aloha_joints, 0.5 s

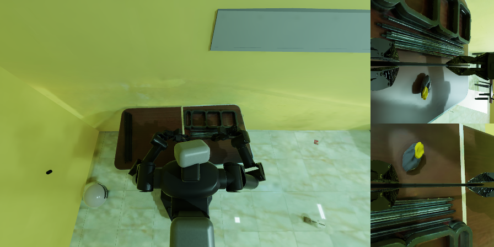R joints -1 -44 7 -110 11 17 85, 357 -223 72, -1 58 -82, 100 3 0, 8. L joints -6 26 -26 -114 -9 30 -66, 351 -19 77, 2 -82 -57, -100 -3 0, 7. Camera -41 32 1325, 40 -1 -92, 0 -100 1
[-0.099, 0.457, -0.459, -1.983, -0.158, 0.529, -1.158, 0.08, -0.021, -0.762, 0.129, -1.923, 0.196, 0.303, 1.488, 0.08]

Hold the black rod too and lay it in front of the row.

[-0.131, 0.401, -0.516, -1.906, -0.190, 0.508, -1.121, 0.00, -0.028, -0.797, 0.131, -1.813, 0.156, 0.199, 1.461, 0.00]
